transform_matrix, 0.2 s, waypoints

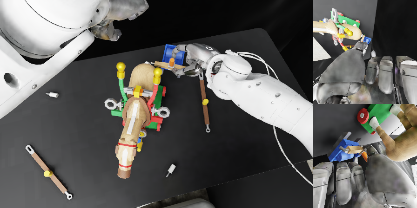R 610 -103 109, 19 58 -79, -96 26 -4, 35, tips -42 -79 195, -39 -124 196, -18 -80 94, 2 -81 88, 23 -81 82. L 572 40 386, 41 12 -90, 63 -75 19, 32, tips -41 80 195, -40 119 195, -17 77 97, 3 78 91, 24 78 85. Camera 265 36 727, 33 -7 -94, -21 -98 0
right matrix: -0.181 -0.965 0.192 0.610 -0.774 0.260 0.577 -0.103 -0.606 -0.044 -0.794 0.109; gripper: 0.035; thumb: -0.042 -0.079 0.195; index: -0.039 -0.124 0.196; middle: -0.018 -0.080 0.094; ring: 0.002 -0.081 0.088; little: 0.023 -0.081 0.082
left matrix: 0.654 0.635 0.411 0.572 0.653 -0.748 0.116 0.040 0.381 0.193 -0.904 0.386; gripper: 0.032; thumb: -0.041 0.080 0.195; index: -0.040 0.119 0.195; middle: -0.017 0.077 0.097; ring: 0.003 0.078 0.091; little: 0.024 0.078 0.085

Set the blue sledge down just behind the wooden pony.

right matrix: -0.154 -0.971 0.183 0.627 -0.773 0.234 0.590 -0.057 -0.616 -0.050 -0.786 0.100; gripper: 0.000; index: -0.039 -0.123 0.196
left matrix: 0.654 0.635 0.412 0.572 0.653 -0.748 0.116 0.040 0.382 0.193 -0.904 0.386; gripper: 0.033
